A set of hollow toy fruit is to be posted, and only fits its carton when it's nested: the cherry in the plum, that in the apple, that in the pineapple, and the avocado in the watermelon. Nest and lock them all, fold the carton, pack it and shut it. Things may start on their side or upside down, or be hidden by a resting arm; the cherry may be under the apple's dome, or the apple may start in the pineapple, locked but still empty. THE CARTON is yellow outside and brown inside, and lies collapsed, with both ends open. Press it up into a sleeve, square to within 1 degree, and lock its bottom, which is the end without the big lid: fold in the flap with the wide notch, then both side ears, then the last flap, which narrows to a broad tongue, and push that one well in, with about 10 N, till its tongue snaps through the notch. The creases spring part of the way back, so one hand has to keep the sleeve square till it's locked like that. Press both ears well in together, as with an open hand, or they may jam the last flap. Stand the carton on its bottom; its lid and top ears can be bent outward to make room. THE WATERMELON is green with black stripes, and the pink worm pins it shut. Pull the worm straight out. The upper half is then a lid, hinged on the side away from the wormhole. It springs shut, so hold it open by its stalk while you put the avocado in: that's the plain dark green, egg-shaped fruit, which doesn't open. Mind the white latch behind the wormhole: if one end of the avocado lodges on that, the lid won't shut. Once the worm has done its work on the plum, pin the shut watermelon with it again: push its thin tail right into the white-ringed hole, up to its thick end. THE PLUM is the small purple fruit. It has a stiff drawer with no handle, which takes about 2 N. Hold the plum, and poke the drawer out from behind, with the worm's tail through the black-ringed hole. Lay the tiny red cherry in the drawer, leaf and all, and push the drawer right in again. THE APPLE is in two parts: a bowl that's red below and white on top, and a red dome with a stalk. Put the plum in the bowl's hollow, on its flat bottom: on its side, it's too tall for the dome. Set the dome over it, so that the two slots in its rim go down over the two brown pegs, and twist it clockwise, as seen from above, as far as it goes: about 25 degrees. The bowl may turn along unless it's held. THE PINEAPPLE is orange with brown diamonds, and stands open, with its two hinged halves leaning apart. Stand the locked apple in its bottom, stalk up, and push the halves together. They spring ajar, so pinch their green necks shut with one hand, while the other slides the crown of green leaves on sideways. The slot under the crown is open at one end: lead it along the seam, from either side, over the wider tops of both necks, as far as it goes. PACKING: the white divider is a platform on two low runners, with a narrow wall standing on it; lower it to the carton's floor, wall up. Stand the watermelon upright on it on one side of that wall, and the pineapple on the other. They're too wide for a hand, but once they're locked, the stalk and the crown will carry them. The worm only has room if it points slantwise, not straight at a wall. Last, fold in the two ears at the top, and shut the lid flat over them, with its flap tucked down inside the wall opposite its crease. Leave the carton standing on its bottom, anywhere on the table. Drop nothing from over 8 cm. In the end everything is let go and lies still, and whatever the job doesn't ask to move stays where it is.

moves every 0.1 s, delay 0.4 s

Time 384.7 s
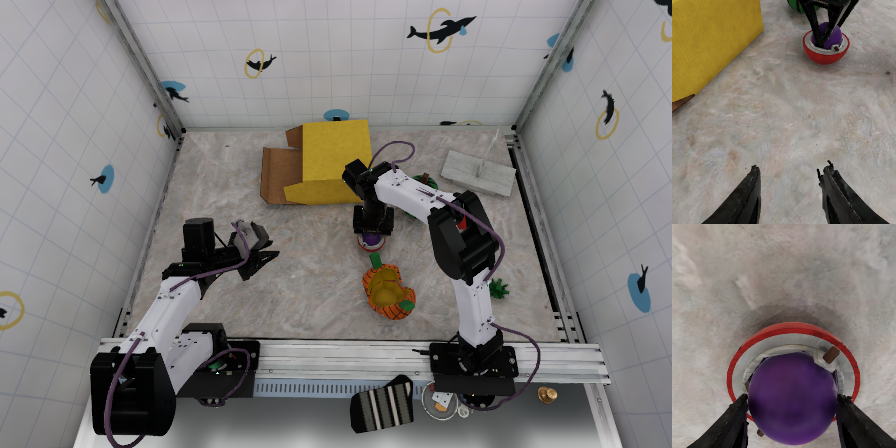C559 R521724375500600499600500492047 L459703355574549545552499415032

hold
hold
hold
hold
R500500500500500500505
R500500500500500500505
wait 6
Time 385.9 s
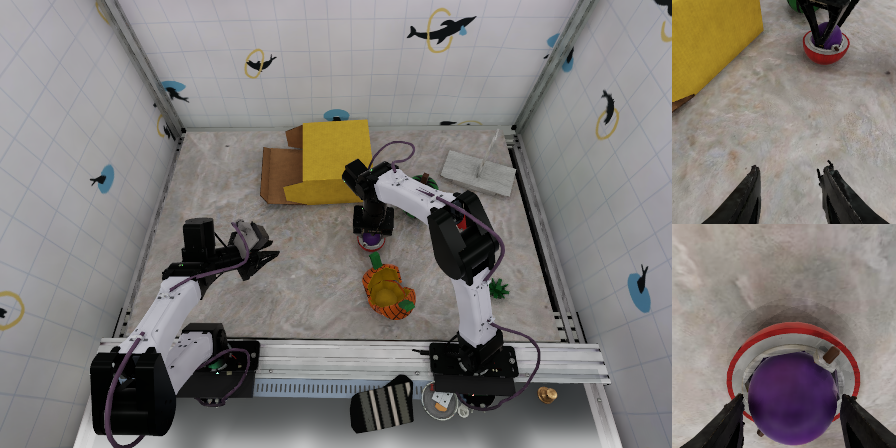C559 R521724375500600499600500492052 L459703355574549545552499415032

R501500498499500499511
R502500496498500498511
R502496496498500499506
R502492496
R503487495498500498500
R504483494497500498500
R504476494497500498500
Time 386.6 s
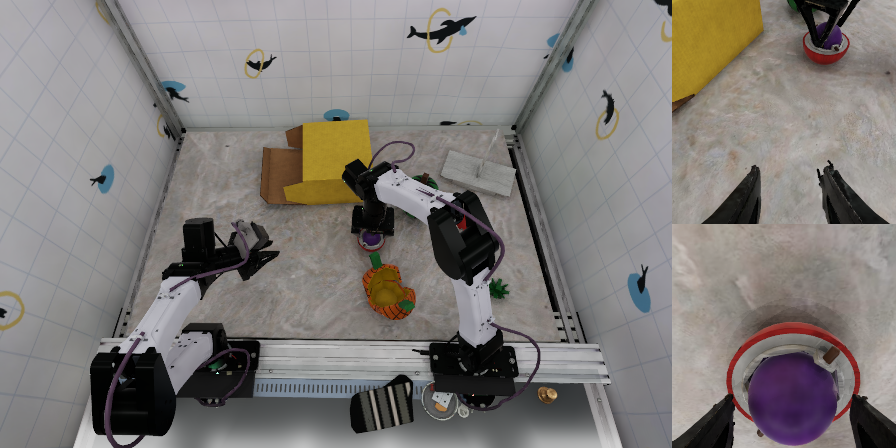C559 R521724374500600499600500492062 L459703355574549545552499415032

R503471495498500498500
R503465495
R503461495
R501458499500500500500
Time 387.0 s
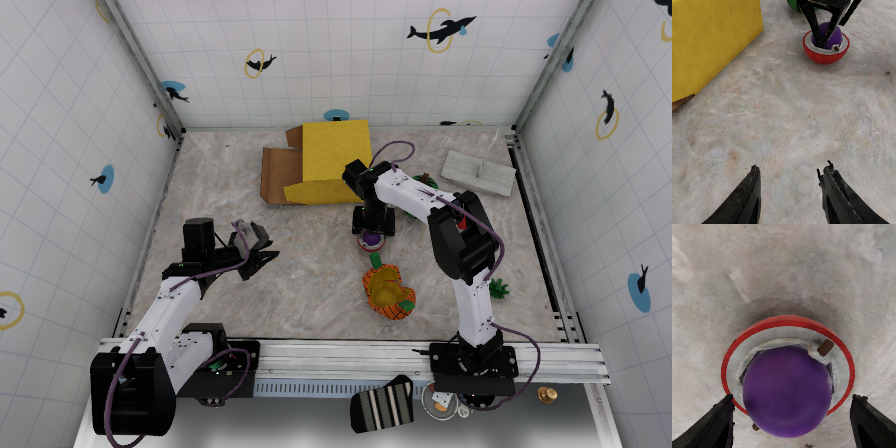C559 R521723374501600497600499492062 L459703355574549545552499415032

R498457502502500502500
R499467501
R502478497
R504485494
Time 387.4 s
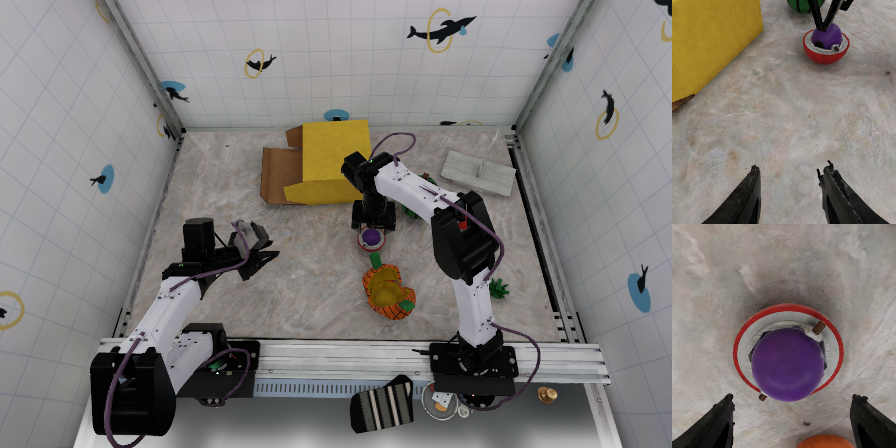C559 R521717374501600497600498492062 L459703355574549545552499415032

R503486495
R502486496
R502486497
R501487498
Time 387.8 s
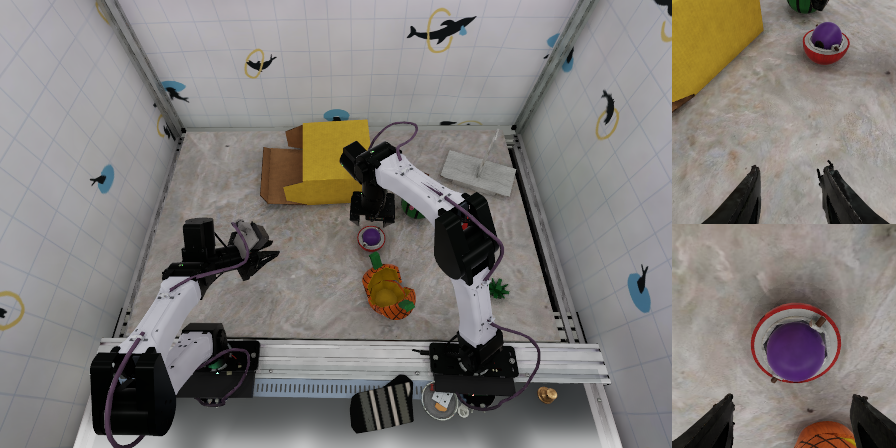C559 R520711376500600499600500492062 L459703355574549545552499415032

R500488499
R500491499
R500493500
R500495500
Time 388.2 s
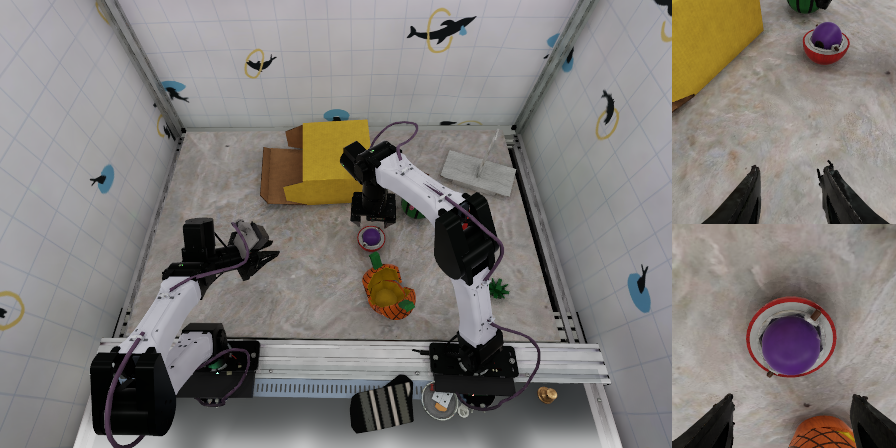C559 R520710375501600497600499492062 L459703355574549545552499415032

R499498501
hold
hold
hold
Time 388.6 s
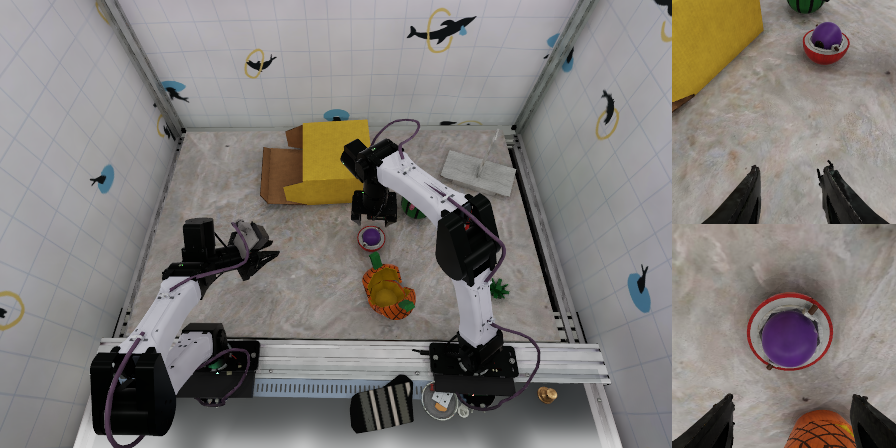C559 R521707374501600498600499492062 L459703355574549545552499415032

R512494503500504500500
R525487506500507500500
R534481507500509500500
R539481508500511500495
R539484507500511500495
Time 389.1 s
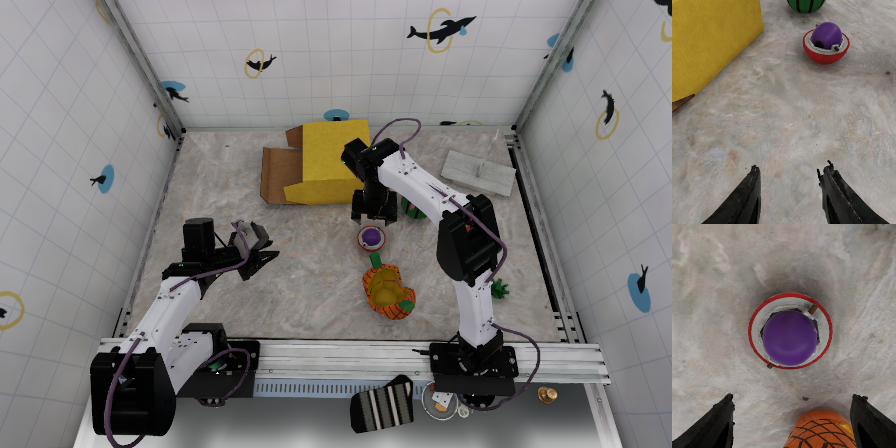C559 R521707375500600498600500492062 L459703355574549545552499415032

R537489506499510499500
R539495505499510499500
R540498505499510499500
R539500505499510499500
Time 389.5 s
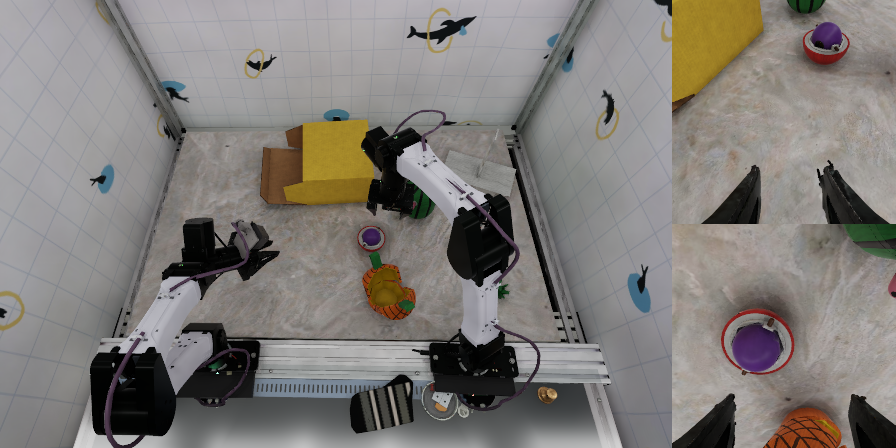C559 R532702378499600499598500480060 L459703355574549545552499415032

R541504503498510499495
R542507503497510499495
R540508502497510499495
R540507504497510499494
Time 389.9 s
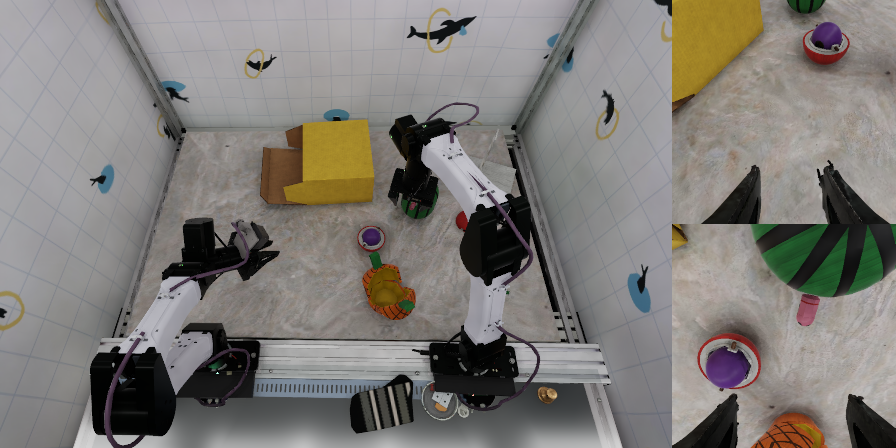C559 R545698382499600501595501468058 L459703355574549545552499415032

R540507504497510499495
R538507504497510499500
R539510506498511499500
R539512509498511499500
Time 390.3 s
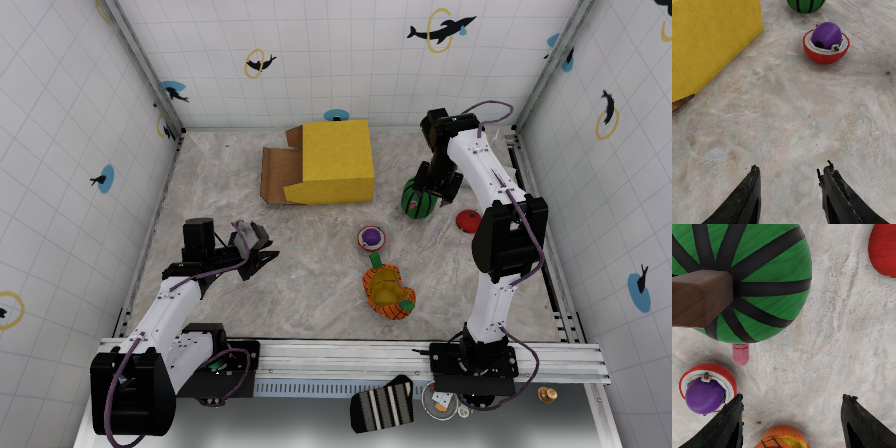C559 R559698385499600501589502455051 L459703355574549545552499415032

R538514511498510500500
R535520513499509500495
R529527513498507500495
R522530513498505500495
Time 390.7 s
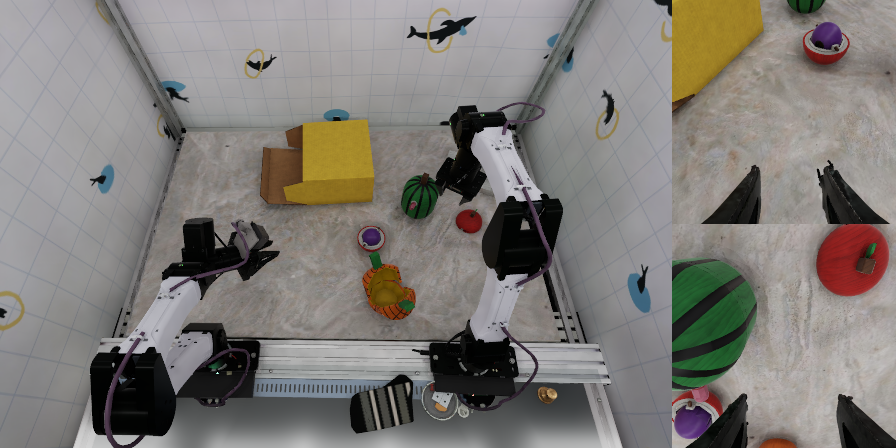C559 R571698387499600501584501445048 L459703355574549545552499415032

R517530514498504500500
R512527512
R510527509498502500500
R509526508
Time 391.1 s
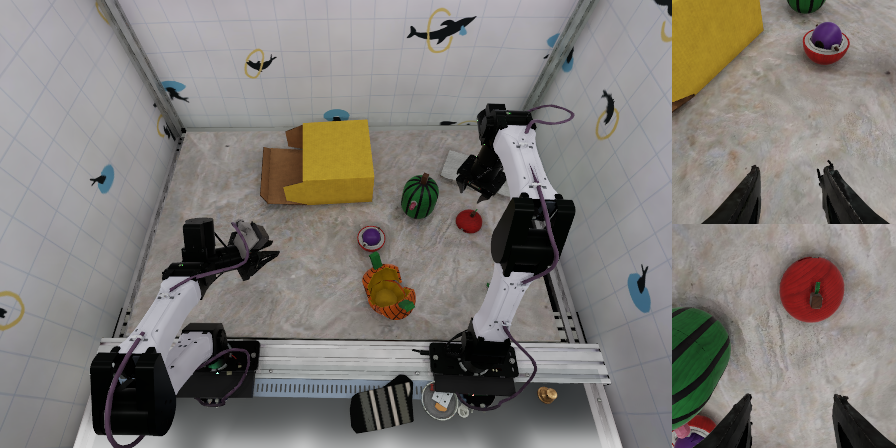C559 R584698389499600502576502435043 L459703355574549545552499415032

R508526506498502500500
R507528504496502500500
R507529503496502500500
R507530503496502500500
